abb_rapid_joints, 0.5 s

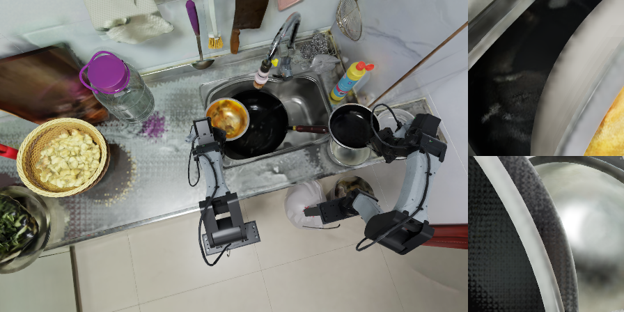R joints -42 64 56 -69 -22 26, 196 -321 173, 41 13 -90, -82 -39 -42, 3. L joints 0 94 56 -25 17 -61, 375 178 83, 43 -29 -85, 72 -46 52, 3. Camera 56 207 1085, 23 -6 -97, -25 -97 0
T_ROB_R: MoveAbsJ [-41.7,63.6,56.1,-69.0,-21.5,26.1], vmax, fine, tool0;
T_ROB_R: g_MoveTo 2.6;
T_ROB_L: MoveAbsJ [-0.3,94.4,56.4,-25.3,17.0,-61.2], vmax, fine, tool0;
T_ROB_L: g_MoveTo 2.6;

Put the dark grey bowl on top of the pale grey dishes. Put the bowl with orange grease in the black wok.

T_ROB_R: MoveAbsJ [-56.4,60.2,54.0,-72.2,-25.8,21.5], vmax, fine, tool0;
T_ROB_R: g_MoveTo 0.3;
T_ROB_L: MoveAbsJ [-10.2,101.8,56.1,-15.8,10.2,-72.4], vmax, fine, tool0;
T_ROB_L: g_MoveTo 0.0;
